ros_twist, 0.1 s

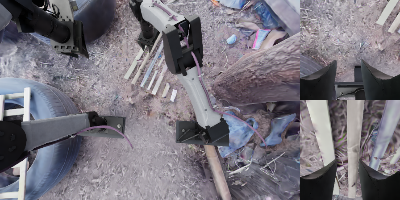R 430 50 54, 10 -5 -99, -38 -92 1, 36. L 270 280 251, 28 0 -96, -1 -100 0, 41. Camera 45 -15 639, 16 5 -99, 6 -100 -4

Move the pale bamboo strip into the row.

right_twist: {linear: {x: -0.040, y: -0.039, z: 0.136}, angular: {x: -0.04, y: 0.07, z: 0.00}}
right_gripper: {position: 0.037}
left_twist: {linear: {x: 0.000, y: 0.000, z: 0.000}, angular: {x: 0.00, y: 0.00, z: 0.00}}
left_gripper: {position: 0.041}
